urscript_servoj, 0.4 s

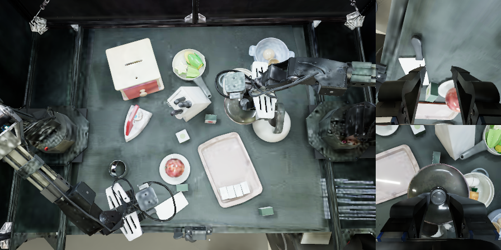R joints -12 -15 29 5 57 -14, 56 -136 171, 0 32 -95, 100 1 0, 26. L joints -48 8 26 24 54 -90, -228 180 65, 16 -30 -94, 88 47 0, 35. Camera -196 25 925, 24 1 -97, -1 -100 -1
servoj([-0.2168, -0.2635, 0.4994, 0.0881, 1.0008, -0.2500]) # right
rq_move(148) # right
servoj([-0.8423, 0.1321, 0.4468, 0.4106, 0.9483, -1.5754]) # left
rq_move(110) # left

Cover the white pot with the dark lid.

servoj([-0.4732, -0.2320, 0.4755, 0.1923, 1.0016, -0.5410]) # right
rq_move(176) # right
servoj([-0.8423, 0.1321, 0.4468, 0.4106, 0.9483, -1.5746]) # left
rq_move(111) # left
